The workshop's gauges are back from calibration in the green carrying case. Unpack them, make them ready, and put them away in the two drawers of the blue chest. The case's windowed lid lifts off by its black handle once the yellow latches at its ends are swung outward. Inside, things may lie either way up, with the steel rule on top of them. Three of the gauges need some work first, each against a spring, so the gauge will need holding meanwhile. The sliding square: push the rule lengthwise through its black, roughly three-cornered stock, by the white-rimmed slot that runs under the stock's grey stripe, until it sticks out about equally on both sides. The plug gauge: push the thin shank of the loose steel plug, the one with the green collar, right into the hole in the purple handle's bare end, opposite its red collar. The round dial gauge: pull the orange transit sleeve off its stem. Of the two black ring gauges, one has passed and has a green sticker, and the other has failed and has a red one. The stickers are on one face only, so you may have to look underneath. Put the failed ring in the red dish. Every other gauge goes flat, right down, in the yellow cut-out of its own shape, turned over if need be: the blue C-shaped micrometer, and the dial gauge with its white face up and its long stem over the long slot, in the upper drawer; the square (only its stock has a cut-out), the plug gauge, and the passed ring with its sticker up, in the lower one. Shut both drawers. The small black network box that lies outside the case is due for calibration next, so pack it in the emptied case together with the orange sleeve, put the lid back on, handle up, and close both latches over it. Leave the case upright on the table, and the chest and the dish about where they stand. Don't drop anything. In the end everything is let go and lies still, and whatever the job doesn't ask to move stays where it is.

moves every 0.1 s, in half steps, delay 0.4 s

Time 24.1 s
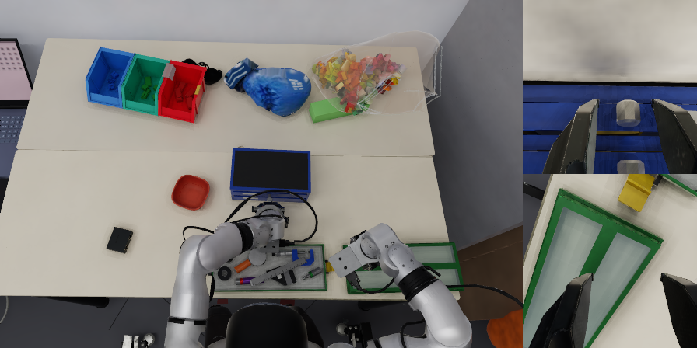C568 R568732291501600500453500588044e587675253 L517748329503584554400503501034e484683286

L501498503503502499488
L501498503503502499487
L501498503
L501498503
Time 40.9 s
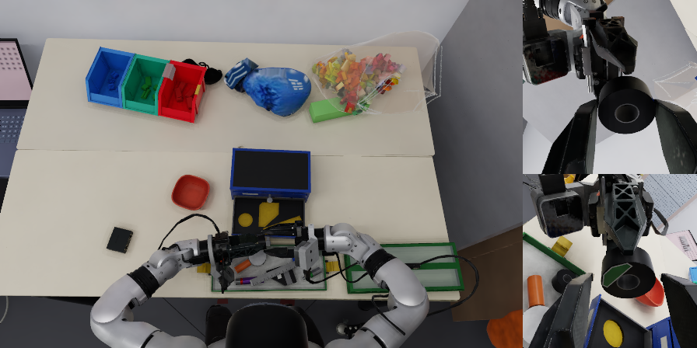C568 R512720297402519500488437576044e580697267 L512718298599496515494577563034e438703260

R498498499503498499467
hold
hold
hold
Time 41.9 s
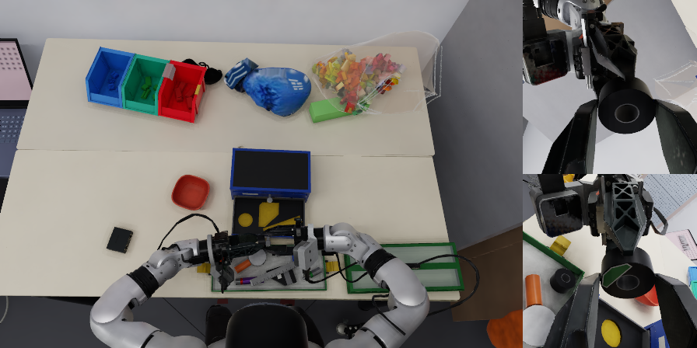C568 R512720298402520500487436575034e580697267 L512717298599496515494577563034e438703260

R517502507501502489490 L447504496496498507500
R510510515505502475490 L437504497487500516500
R499518522509504464490 L444502499477500521500
R489526524511504456490 L447502500471500527500
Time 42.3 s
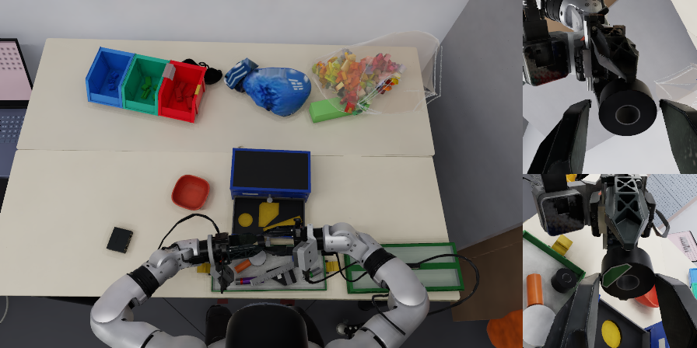C568 R511720297402520499486435575034e580696268 L510717298599496514494578563044e438702259

R492534523510504453490 L447504500470498529500
R494534524510504453490 L444508501469498531500
R493534526510504453490 L443510500466496532500
R493534526510504453490 L442510502466494532500
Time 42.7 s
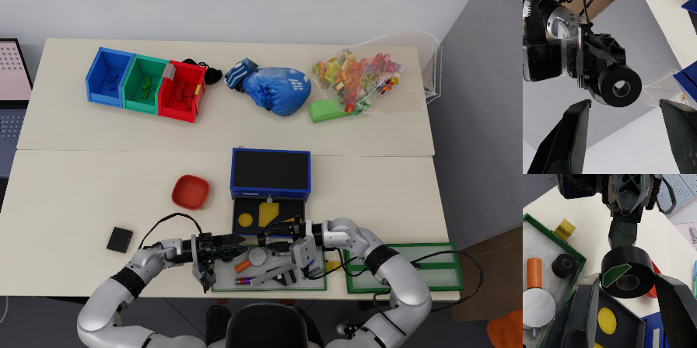C568 R511721300407536501475434571034e579692269 L501718298599510513484582555044e435695257

R494532527510504453490 L440510501466490532500
R495532529510504453490 L440510501468488533500
R495530529510504453490 L438510500468488533500
R497530530513504452490 L438510500468488533500
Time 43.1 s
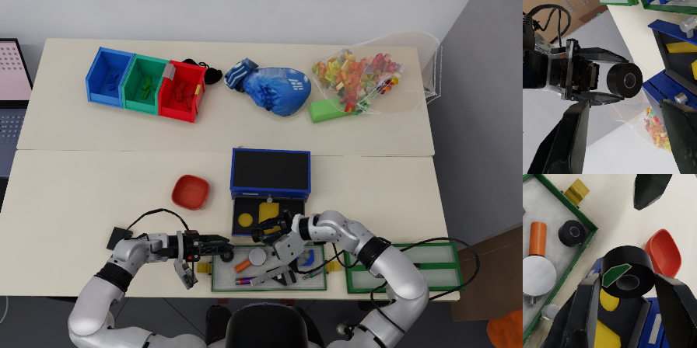C568 R509724303418557504460437567034e576688272 L493718298595528511470585543044e434689256

R501528535513506452490 L438510500468486533500
R501526535513504452490 L439512498468486533500
R502526538512504454490e444496524 L440510497470484534500
R502524538513504452490e440498522 L440508497471484532500
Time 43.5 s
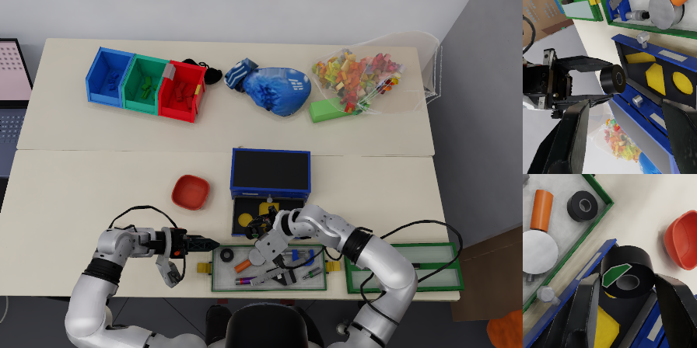C568 R506728306435576506443446563034e569684277 L484719298588548509452583527044e435685257

R503520540513506452490 L440508497471484532500
R500514541514504453490 L440510497471482532500
R505518541513506452490 L432518494470480538500
R507518541513504452490 L447526489474482527500
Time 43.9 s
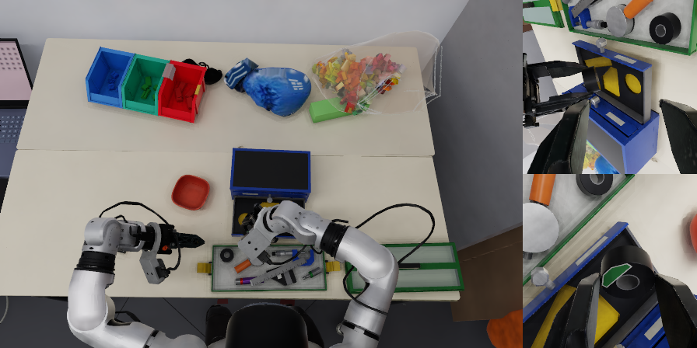C568 R505733309458590510429460559034e560682282 L475720299575566506434575511044e437682260

R507516541512506454490 L464526487482488515500
R509516542511504456490 L480518491491492504500
R508516539512504458490 L489506499496496503500
R516508536511506472490 L490504501
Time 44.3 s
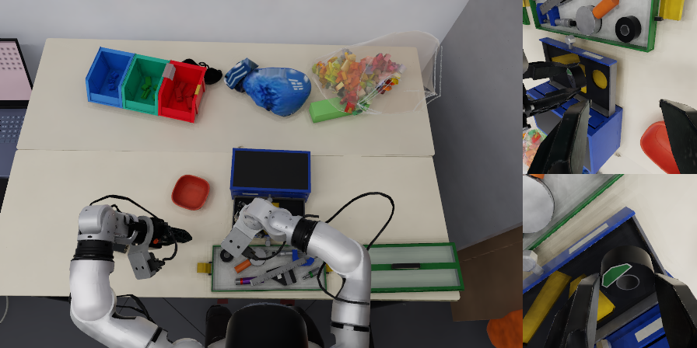C568 R502736313483597514419478555034e546682284 L467719300563578502422563498044e440676264

R522506530510508483490 L492504502
R523506524508508490490 L493502501e505484498
R516514516507504492490 Le505482498
R516516513506504494490 L497504498
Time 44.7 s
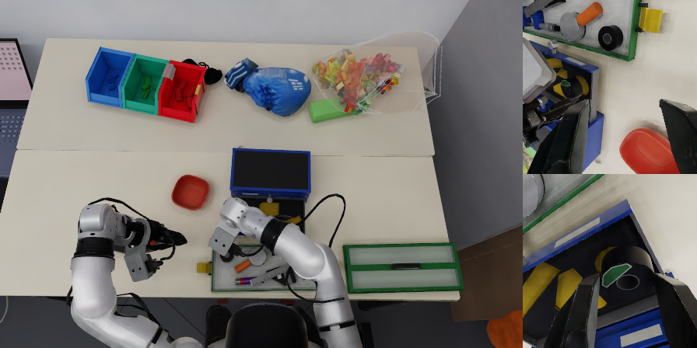C568 R499740316505598517415495552034e532685283 L465722298560580499420560493044e441674264

R515516515506504494490 L500508496
R513516514506504494490 L503498502
R515512515506504494490 L504494505
R516504516506504494490 L503494504
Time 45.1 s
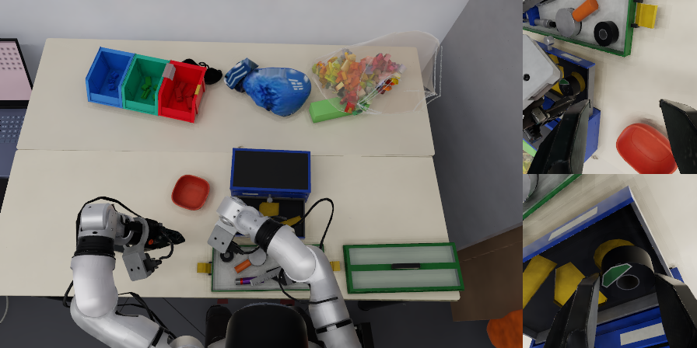C568 R500741317509598519415498553034e529687282 L463722298558581500419558492044e441672264

R515500515506504494490 Le504488497
R514500512505504496490 Le503490499
R514500512505504496490 L497504498
R517500511505504496490 L499504497
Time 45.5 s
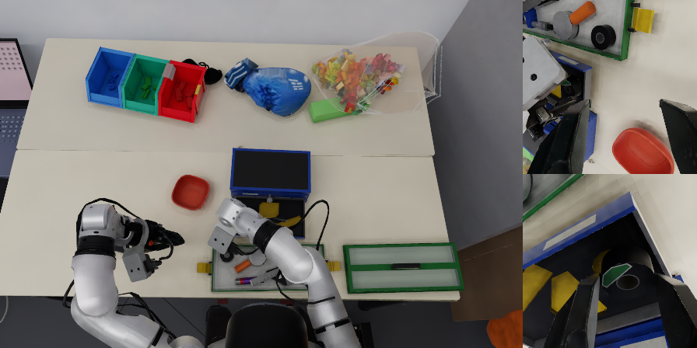C568 R500744317510598519415498553034e528689281 L464722298559581499419558491044e442672264

R514500512505504496490
R508500507
R503500504
hold
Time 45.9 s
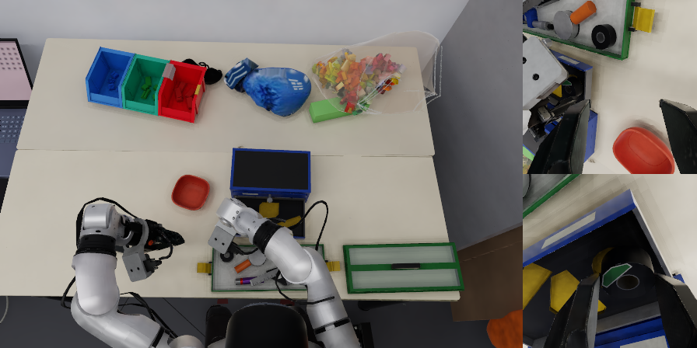C568 R501744318510597520415498553034e528689281 L463722298559581499419558491044e442671265

hold
hold
hold
R501500498
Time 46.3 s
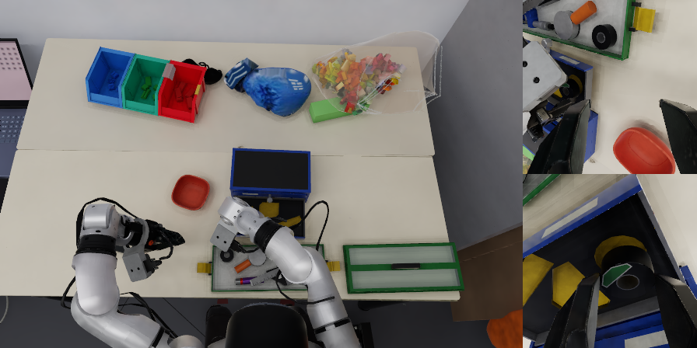C568 R502744319512597521416498554034e528689281 L464722298559581500419558491044e442671265

R502502497
R505504496
R506504497
R505504498
R504504497
R503504499
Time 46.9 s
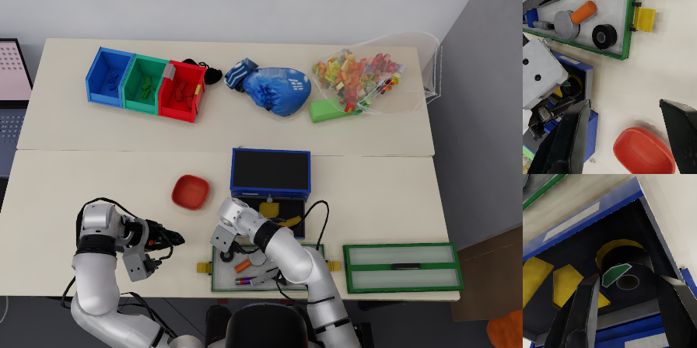C568 R502744319512597521416499554034e528689281 L464722298559581500419558491044e442671265

R502504501
R502506501
R501506503
R499508502
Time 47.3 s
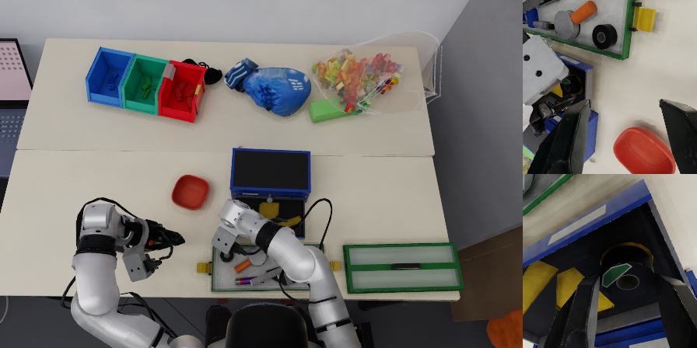C568 R503745318512597521416499554034e530689282 L464722298559581500419559491044e442671265

R499510502
R500506500
hold
hold
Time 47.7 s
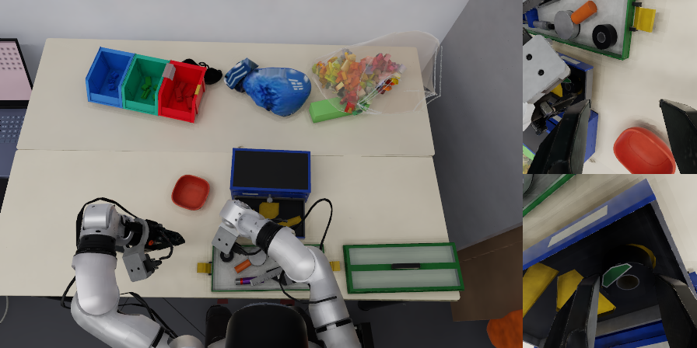C568 R503746318512597521416499554034e530689282 L464722298559581500419559491044e442671265

hold
R500502500500500500514
hold
R500498500
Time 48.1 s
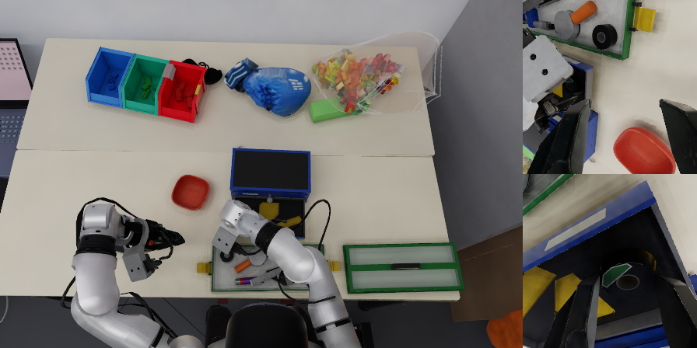C568 R503746318512597521416499554034e529690282 L464722298559581500419559491044e442671265

R499492497500500500493 L502502501
R499472493497500501491 L513510501502500508500
R501452489499500502494 L523520499502500517500
R526452482496502503500 L547530498503502524500e510476499
R547466473493500505500 L557544497499500534500e517476507
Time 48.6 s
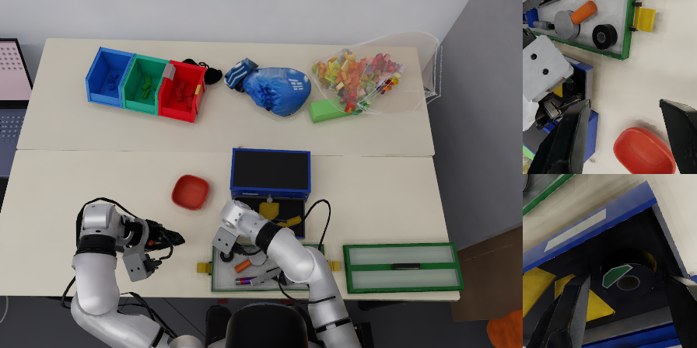C568 R503747318512597521416499554045e530689282 L464722298559581500420559491044e442671264

R564478467492500507500 L564554492498500537500
R562484463492496507500 L562556491497498539500
R539488471494496506500 L544538495500498530500
R541488475494494506500 L543538496500498530500e521506528
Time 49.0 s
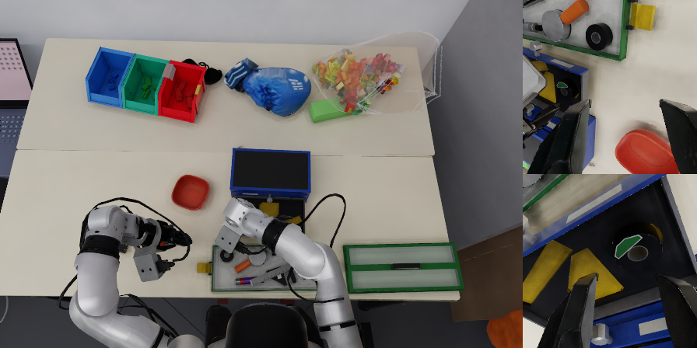C568 R507740318513597522417499555038e535684283 L468725299549587501413549495044e443669264

R552486476494496506500 L546540500500498532500e530512537
R548486479494498506500 L549530502503500524500
R544490474493496505500 L550526505506500526500
R553488474493496505500 L549534502503500531500
